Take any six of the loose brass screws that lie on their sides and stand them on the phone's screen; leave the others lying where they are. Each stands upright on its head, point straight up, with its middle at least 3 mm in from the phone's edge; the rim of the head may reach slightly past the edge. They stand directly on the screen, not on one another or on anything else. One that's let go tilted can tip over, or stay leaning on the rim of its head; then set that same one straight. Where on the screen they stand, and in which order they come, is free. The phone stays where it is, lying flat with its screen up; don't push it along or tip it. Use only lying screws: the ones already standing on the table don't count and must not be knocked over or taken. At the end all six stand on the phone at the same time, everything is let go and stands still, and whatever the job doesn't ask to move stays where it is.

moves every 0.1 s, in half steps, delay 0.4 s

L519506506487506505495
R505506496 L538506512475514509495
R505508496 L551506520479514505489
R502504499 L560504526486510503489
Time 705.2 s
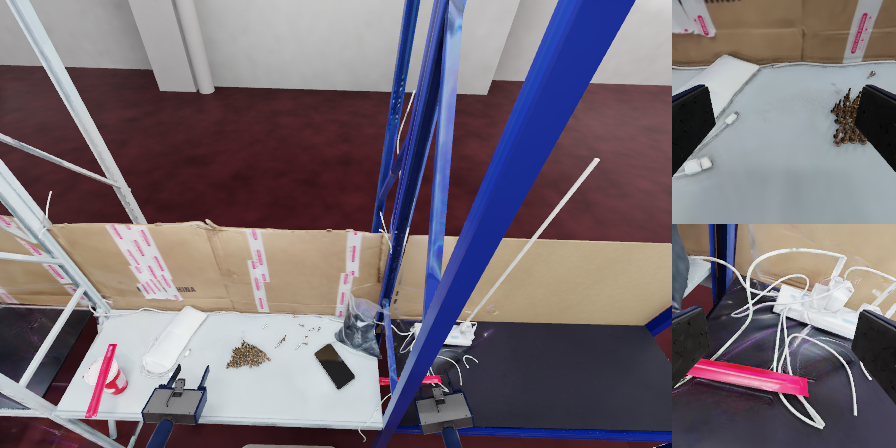C545 R588794360503537593596472508086e599775217 L389793364502537593600502497086e384778222

R502504499 L558506522487508505489
R504504499 L558508522489508504489
L561508523491508503489e519520572
L558508522491506503489e521516571
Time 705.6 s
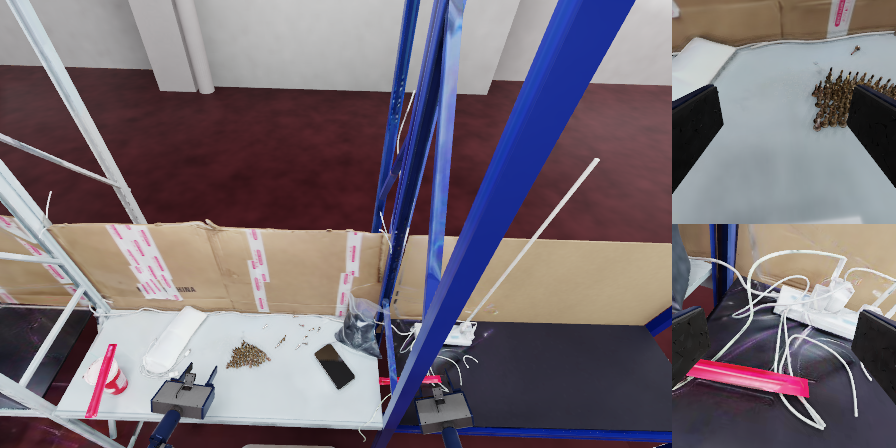C545 R588794360503537593596472508086e599775217 L398797366508551586599505488075e379783234

L559506524490506501489
L562508525490508501489
L559506524491508503489
L559508524491506503489
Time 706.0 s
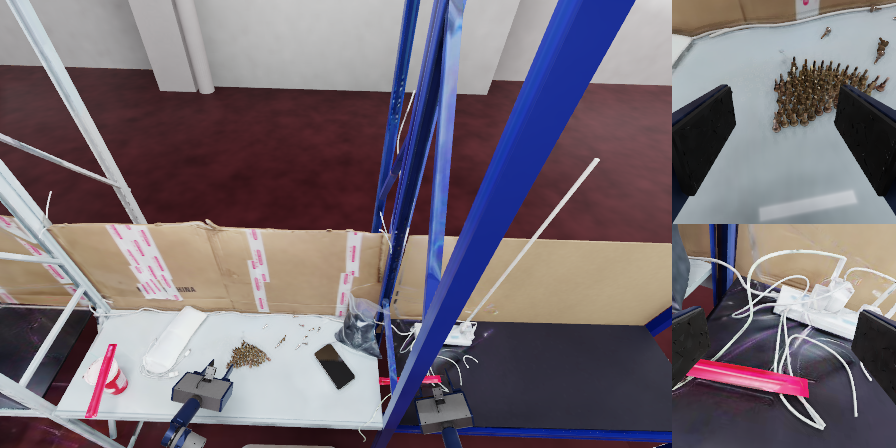C545 R588794360503537593596472508086e599775217 L412800370511560579598507481059e384789249

L562508525490506501489
L559508524492508501489
L559508524492508501489
L563510523490508501489
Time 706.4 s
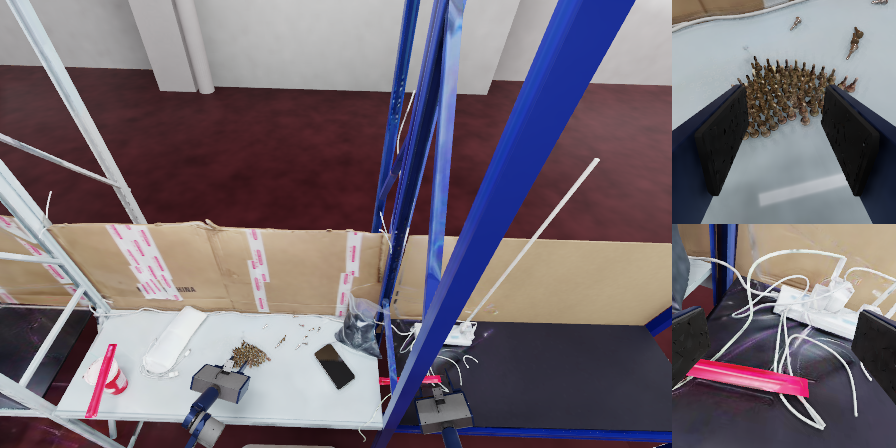C545 R588794360503537593596472508086e599775217 L425803374513567573597507475042e391791263

L561508523490508501489
L556506521490508501492
L550504521490508501500
L540504518489508500500
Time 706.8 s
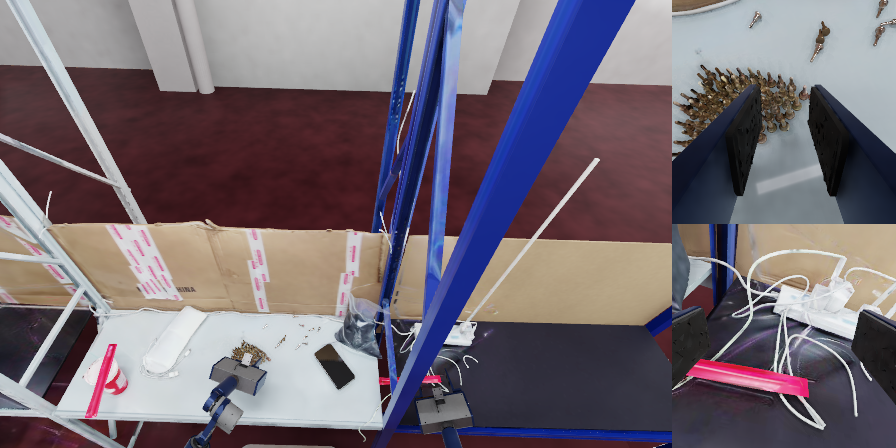C545 R588794360503537593596472508086e599775217 L438807378516574566595506469025e399790274

L533500516493506498500
L527502512496504499500
L513500508
L511498509496504499500
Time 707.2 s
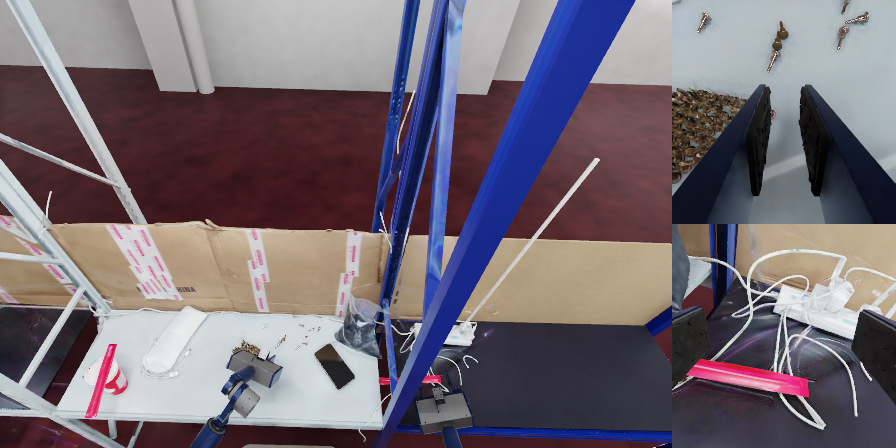C545 R588794360503537593596472508086e599775217 L450810381519580557593505462016e406788284

L513500508492506501500
L513498508494506500500
L511496509496504499500
L511498507496504499500
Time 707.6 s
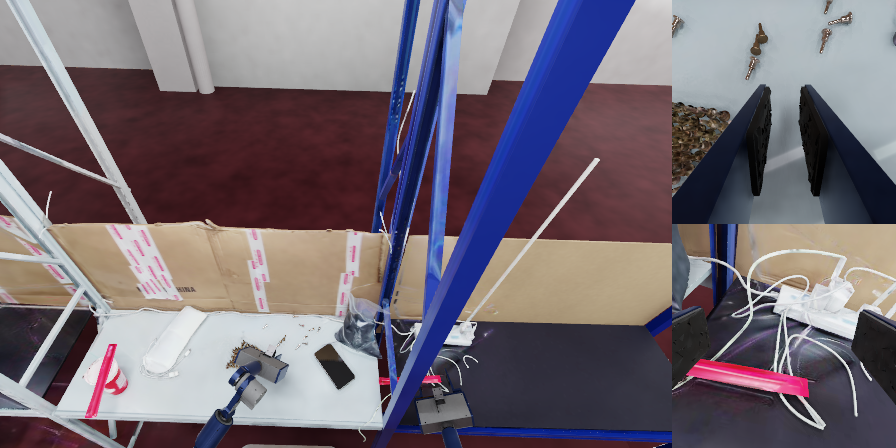C545 R588794360503537593596472508086e599775217 L455811382521582553591503459016e409786289

L511498507496504499500
L511498507496504499500
L509498507496504499500
L505496507
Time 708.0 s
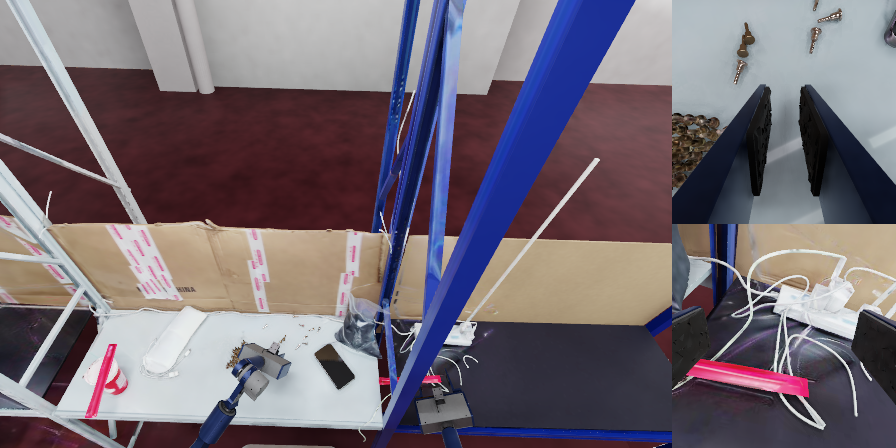C545 R588794360503537593596472508086e599775217 L457811383522585548589502455016e411784294

L502494506
L499496504
L499496504
L501496504
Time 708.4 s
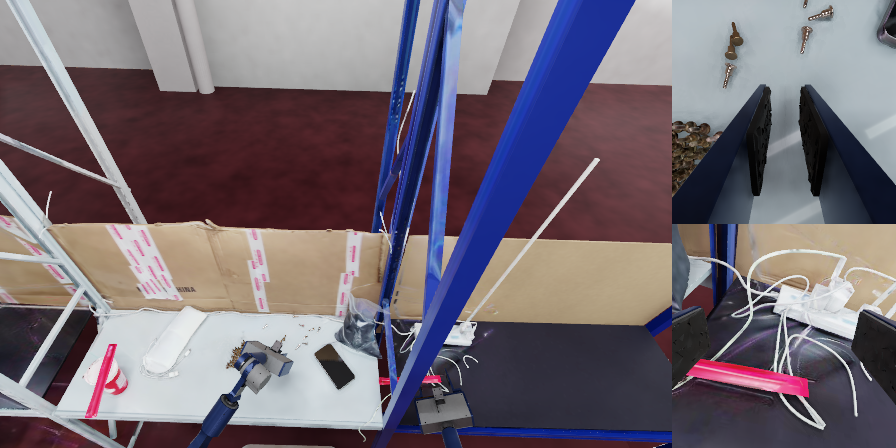C545 R588794360503537593596472508086e599775217 L459812383523587543588500453016e412782297

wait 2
L494502508487500506500
L486506515475500513500
L479506526472500516500
L475504538472500516500
L477502538473500514500
L480500534479500512500
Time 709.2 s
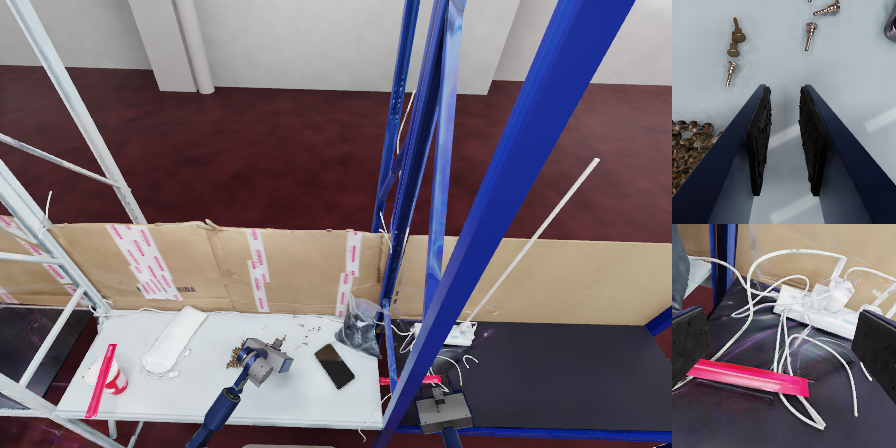C545 R588794360503537593596472508086e599775217 L458813385520591537588500453016e414778302

L484500527484500510500
L492500513491500505500
L494498513487500506500
L492502513480500509500
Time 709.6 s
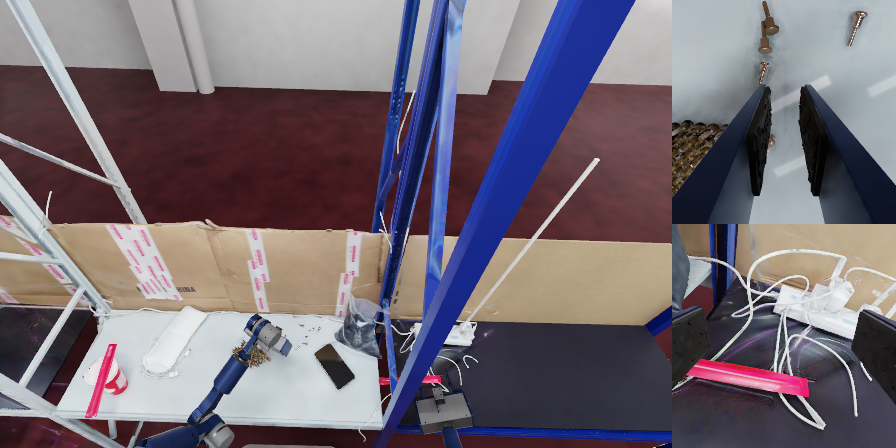C545 R588794360503537593596472508086e599775217 L453815392509598517588500453016e417765318

L493500511482500510500
L496498506493454505500
L501494504500408500500
L500498500500398500500
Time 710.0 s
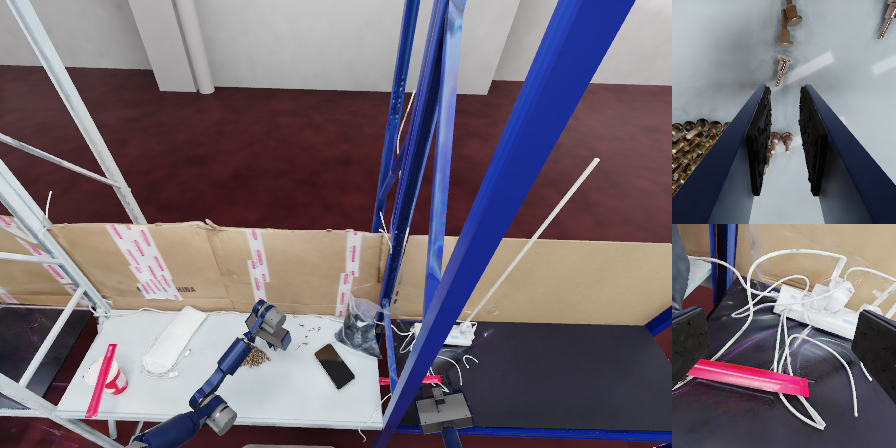C545 R588794360503537593596472508086e599775217 L450816394502600504588500453016e419755326

L501498502499400498500
L503500501499400498500
L502500499500398500500
L502500499500398500500
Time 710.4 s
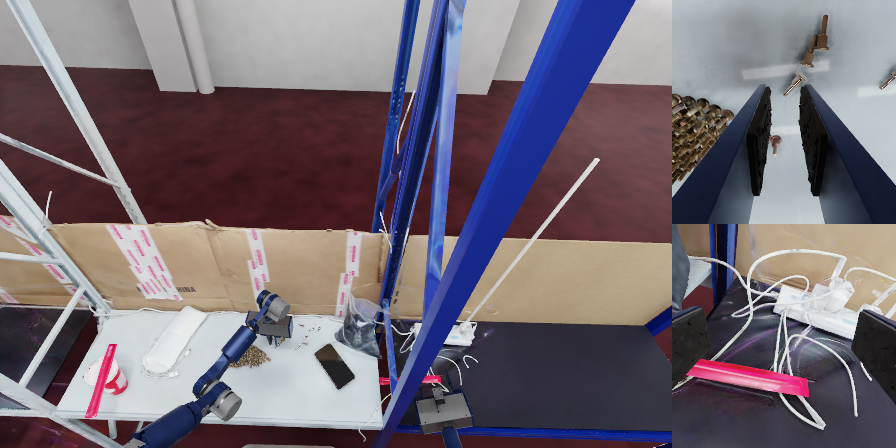C545 R588794360503537593596472508086e599775217 L449815396500600501600500497016e423746331

L500500500500400500500
L500498500500398500500
L503498501500398500500
L503500501500400500500
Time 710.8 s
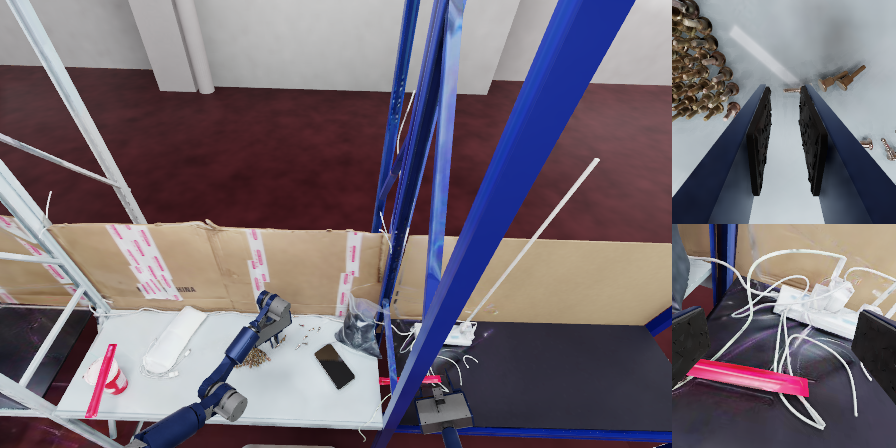C545 R588794360503537593596472508086e599775217 L449815396500600500571500570016e427745329

L500500500500400500500
L500500500500398500500
L502498499500398500500
L502502499500444500500
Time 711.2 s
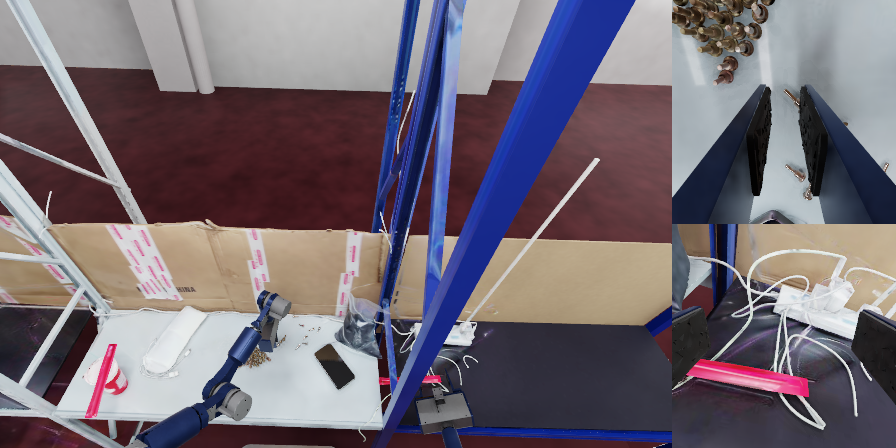C545 R588794360503537593596472508086e599775217 L449815396500600500498500600016e430743328

L501510502502492499500
L501512502
L501508502e512488498
L499510498e512484498
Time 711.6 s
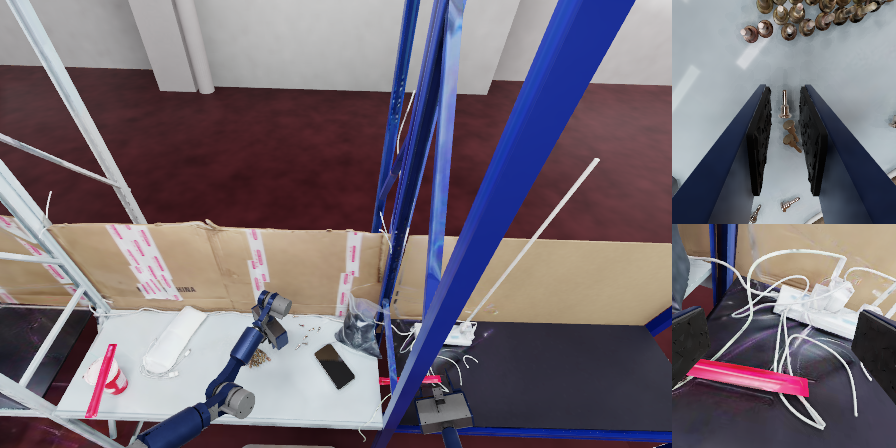C545 R588794360503537593596472508086e599775217 L449815395499600499432500573016e433742327

L502504499
hold
hold
hold
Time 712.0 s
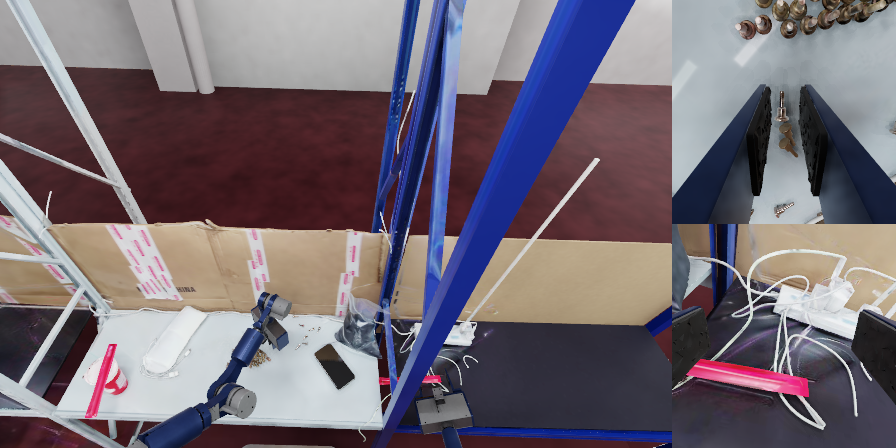C545 R588794360503537593596472508086e599775217 L449818395500600500431500572016e434741326

hold
L501510502
L501518502498500501500
L501516502
L498512501
L498510501
